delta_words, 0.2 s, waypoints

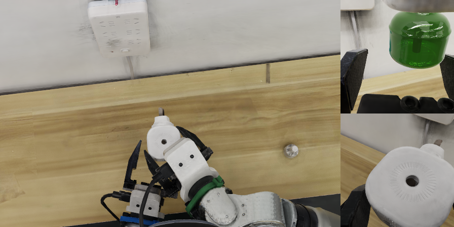R -9 814 138, -53 46 71, 80 0 60, 61. L -19 873 135, 19 2 98, 98 6 -19, 61. Camera 1043, 0 97 23, 100 0 0

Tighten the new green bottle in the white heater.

R left 2 up 1 away 1 ccw 4 close 40 L right 4 up 11 tipaway 2 cw 5 tipright 2 open 1
